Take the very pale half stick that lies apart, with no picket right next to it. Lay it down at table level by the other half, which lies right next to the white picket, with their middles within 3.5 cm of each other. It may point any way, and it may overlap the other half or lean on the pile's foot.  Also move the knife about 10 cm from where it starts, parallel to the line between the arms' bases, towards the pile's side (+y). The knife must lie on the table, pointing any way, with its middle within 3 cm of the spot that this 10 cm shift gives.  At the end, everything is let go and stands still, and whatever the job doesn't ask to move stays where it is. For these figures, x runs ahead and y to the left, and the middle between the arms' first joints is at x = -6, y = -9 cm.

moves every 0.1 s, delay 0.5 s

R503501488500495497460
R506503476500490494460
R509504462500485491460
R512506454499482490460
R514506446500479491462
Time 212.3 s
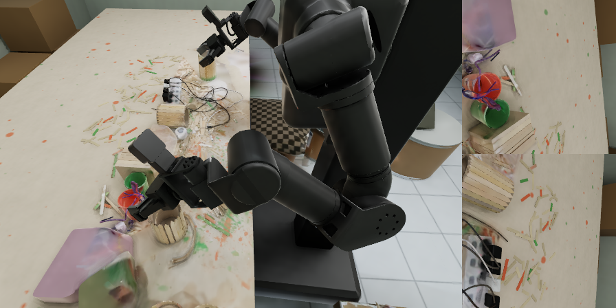C546 R464623493420558485482502598107e579612479 L449623336426559531537498593107e565611319

R516509442501478491474
R518511439502479492489
R519511440502479493500
R520513440503480494500
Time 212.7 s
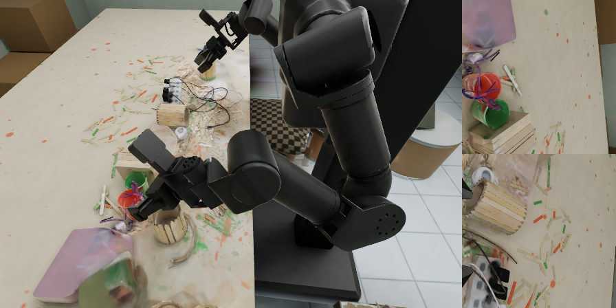C546 R467624483430566473468505595061e578610487 L449623336426559531537498593107e565611319

R519514443505481495500
R521517441505480497500
R512509464505488497500
R514510463507489495500e433477535
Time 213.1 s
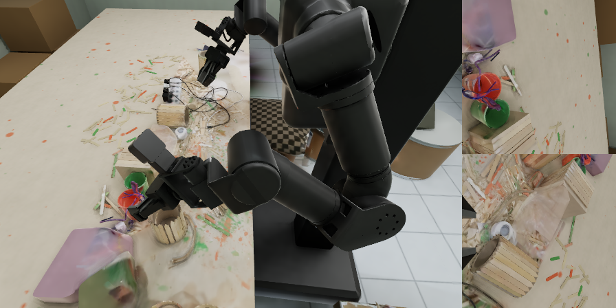C546 R475629460449574456443509582030e573607497 L449623336426559531537498593107e565611319

R517516455512487493500e403476529
R523519442517483492500e378475516
R531522434523480491500e363479491
R537524430528477489500e352475469
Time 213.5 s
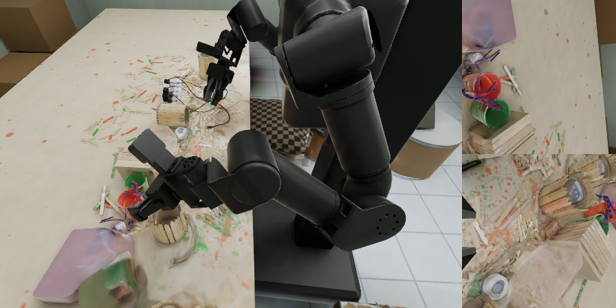C546 R483635438465580450425508565030e562607502 L449623336426559531537498593107e565611319

R540529429534475488500e343468447
R540535435541475487500e343460424
R536543451547477488500e356453411
R528549467550480491500e375448401
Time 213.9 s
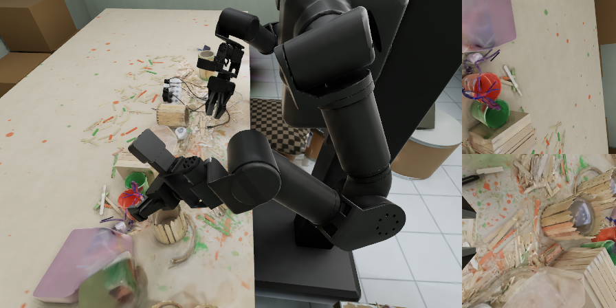C546 R486641426473583451420509559030e549606504 L449623336426559531537498593107e565611319

R514549489547484496500e406449411
R501542502538490501500e439457428
R492522506519496504500
R495506504505499502500
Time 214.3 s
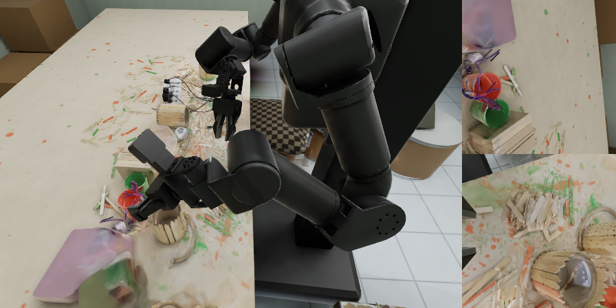C546 R497646401490589455412513545030e521603493 L449623336426559531537498593107e565611319

R498501502
hold
hold
hold
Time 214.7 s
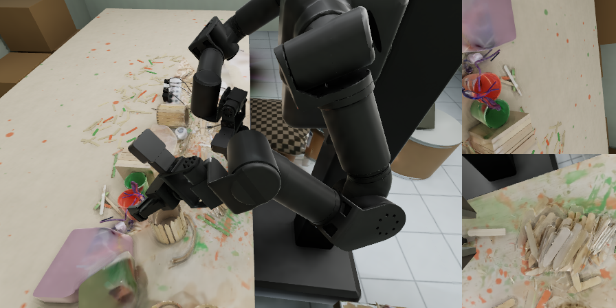C546 R504659394501600497406502533030e493591467 L449623336426559531537498593107e565611319

R503512499
R507523497500501500500
R511531496e507509494
R510534497e506508493
R504527500
R504521500
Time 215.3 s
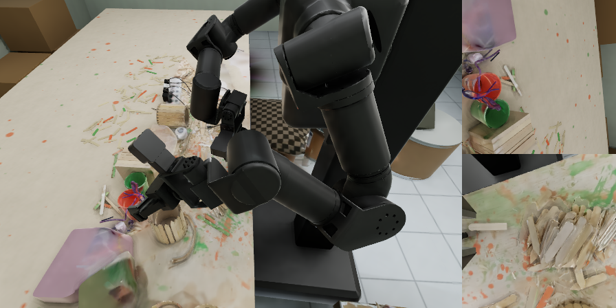C546 R503661394500600500406500533030e492590465 L449623336426559531537498593107e565611319

R503512499
R503507499
R502503499500501500478
R502501499500501500478
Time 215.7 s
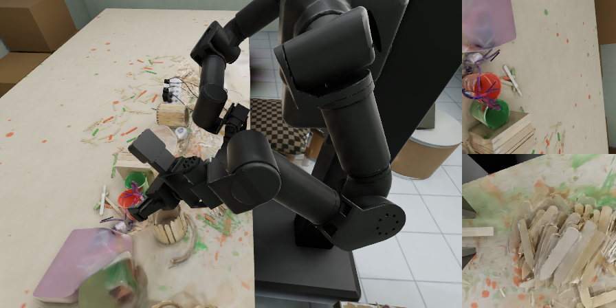C546 R505673393500600500406500534030e495593464 L449623336426559531537498593107e565611319

R501501500500500500485
hold
hold
hold
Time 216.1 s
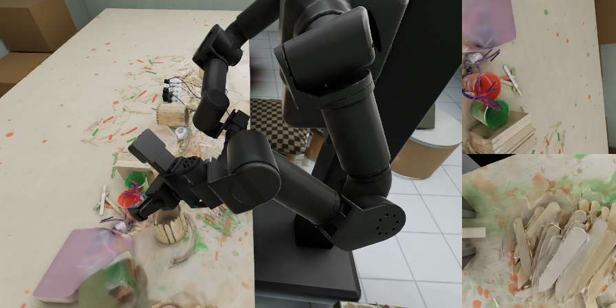C546 R505677393500600500406500534026e496595463 L449623336426559531537498593107e565611319

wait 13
R501488500
R501474500
R494468505500508500500
R487471512500516501500
R483482520500522501500
R483490522499525501500e499489537
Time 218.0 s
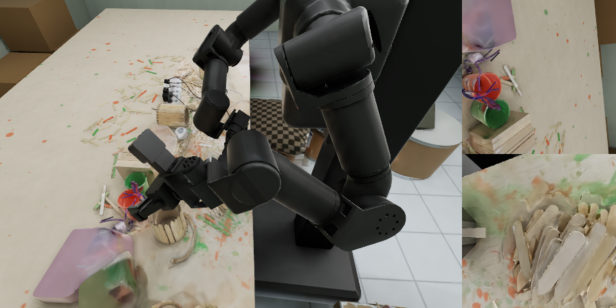C546 R506676393500600500406500534010e496595463 L449623336426559531537498593107e565611319

R484497524499527500500e501489537
R483498525500525500500
R484500525501526500500
R485500523500527500500
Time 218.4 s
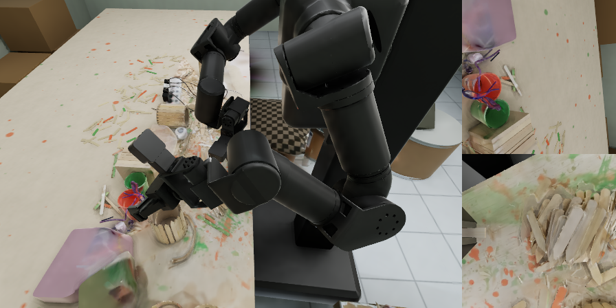C546 R504666396500600501412500548010e494592470 L449623336426559531537498593107e565611319

R487500523499526499500e510493529
R486500524499526499500e508490527
R483499525501526501500
R484499524500526500500
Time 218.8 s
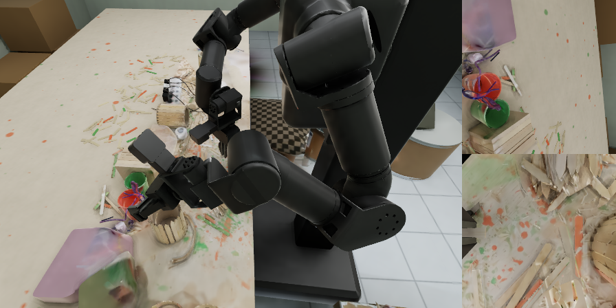C546 R496664406500600500436500577010e496589484 L449623336426559531537498593107e565611319

R486500523499526499500
R485500524500526500500
R486500523500526500500e510494517
R487500523500526499500e508492515
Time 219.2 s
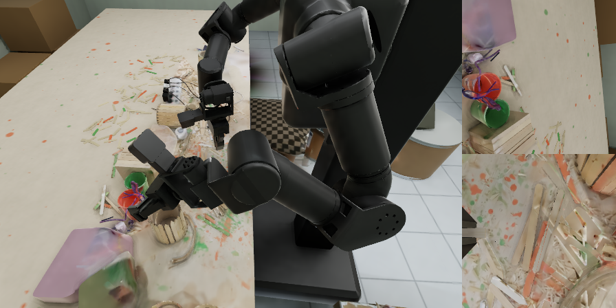C546 R489664415500600500470500595010e501588495 L449623336426559531537498593107e565611319

R484500526500523500500
R483501525500521500500
R486505521500512500500
R489508517500504500500
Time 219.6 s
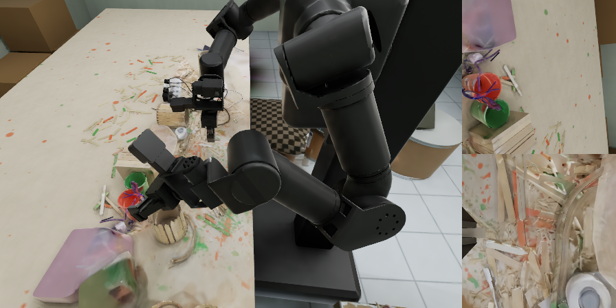C546 R482664424500600500507500600010e507588503 L449623336426559531537498593107e565611319

R494506510e497492504
R497501504e496493502
hold
hold
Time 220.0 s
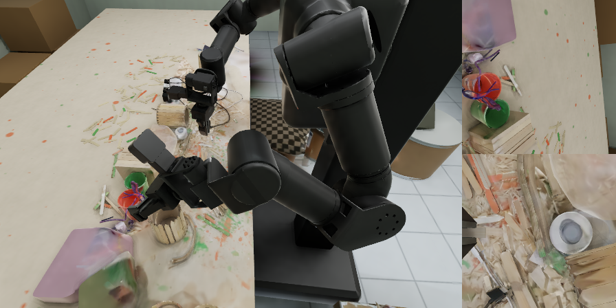C546 R476664434500600500537500593010e510585509 L449623336426559531537498593107e565611319

hold
hold
R506509496
R513517492
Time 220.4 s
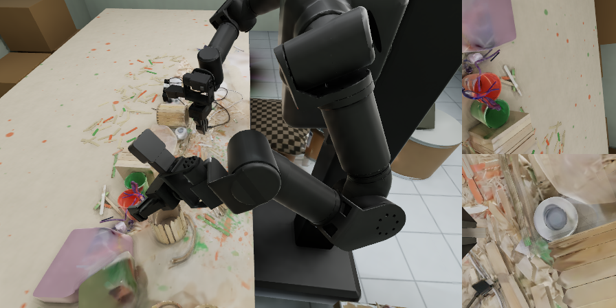C546 R474666437500600500539500592010e510584510 L449623336426559531537498593107e565611319

R513522493
R507522497
R502515500
R503509499
R502504499500500500509
R501502499500500500509e496497500
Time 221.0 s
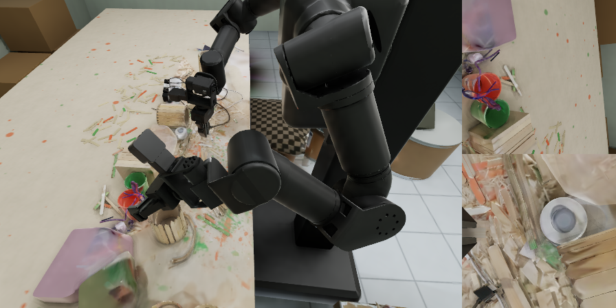C546 R476670435499600500539500592010e511585509 L449623336426559531537498593107e565611319

R501501499500501499507e496497500
hold
hold
hold
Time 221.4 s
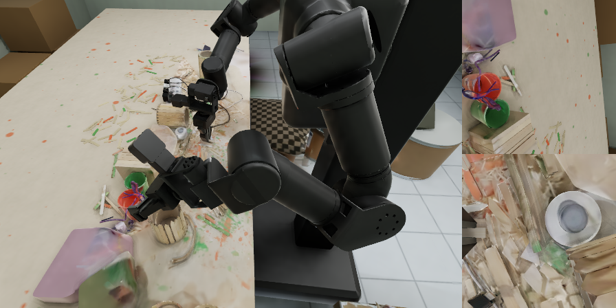C546 R477675435500600500539500592010e511587507 L449623336426559531537498593107e565611319

hold
hold
hold
hold
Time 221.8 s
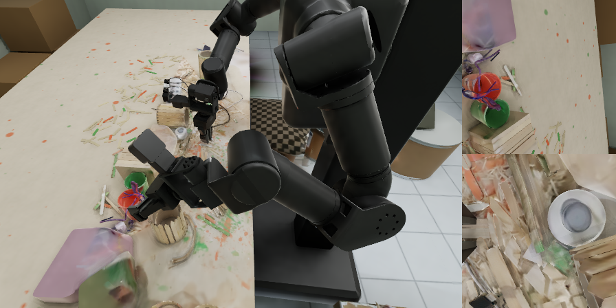C546 R477675435500600500539500592018e510586507 L449623336426559531537498593107e565610319

hold
R500488500 L507501511496505498460
R500475500 L514503522492511496460
R498460502 L523505536488517494460
R498452504 L529508543485520492460
R501452514 L533509550485522492464
R503455524 L534510553485523492475
R506466535 L535513554487524494490
R503482522e510476519 L520505534491514496500
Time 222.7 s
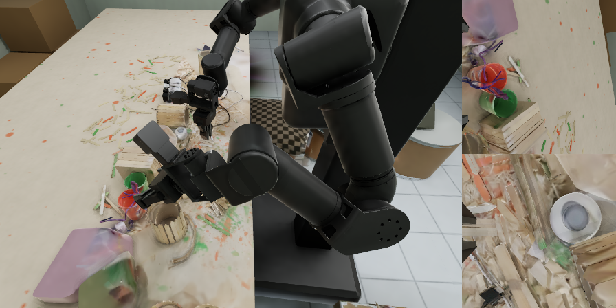C546 R478669435501600501540499592018e510584509 L453624341432564534546503589073e563608313

R505486524e513475518 L523507532489512494500e415468474
R506485525 L525510537484515493500e389467488
R505485528 L539514552480522490500e368468509
R503491513 L550517559476527488500e358468531
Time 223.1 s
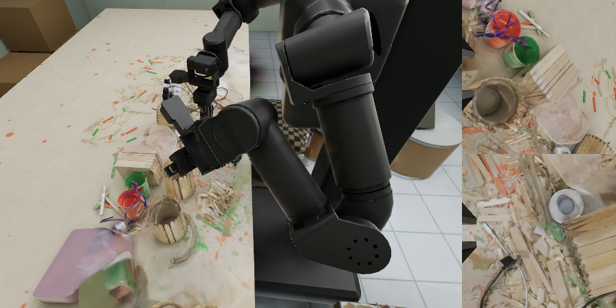C546 R479651442501600500540499592018e514576517 L466629361451579536571512569032e551603301

R500496504 L557521560471530487500e355467554
L559528556467533488500e360467576
L558536551463534489500e372466597
Re496492501 L555545545461536491500e389466613
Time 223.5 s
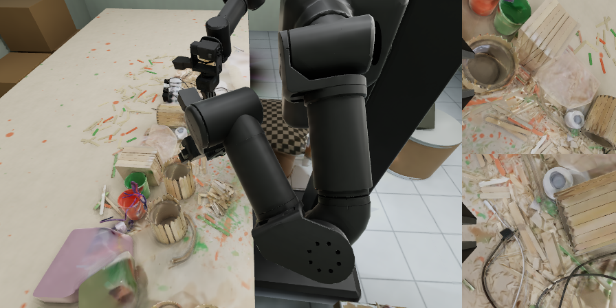C546 R481645452501600501540499592018e519568525 L472634374460583538581513557031e534599297

Re496491501 L550552541460536494500e410466625
L539553532465532497500e437470617
L527549525473526500500e466478600
L512532514486514501500
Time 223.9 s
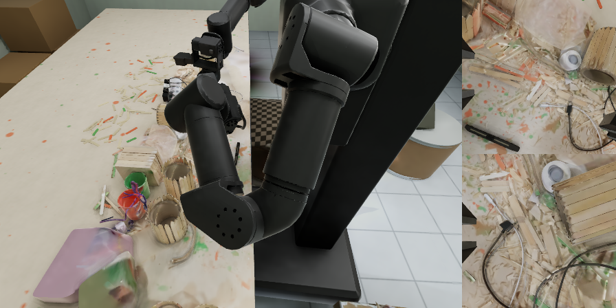C546 R482644455501600501540499592018e522565527 L486637397479589539593507536031e506597308

L507520509494506499500
L505511505497503499500
Re497494500 L503504502e497496505
Re497494500 Le496494500
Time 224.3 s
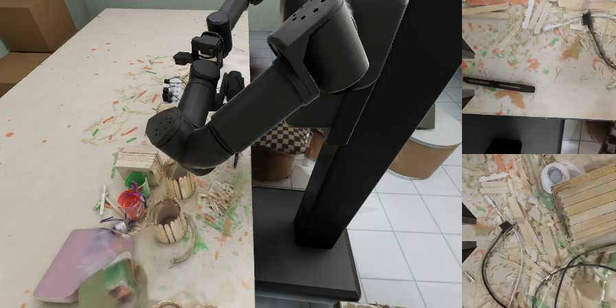C546 R481644455500600500540500592018e521564527 L504653414499600509600501497031e481591341

L498499500
hold
hold
hold
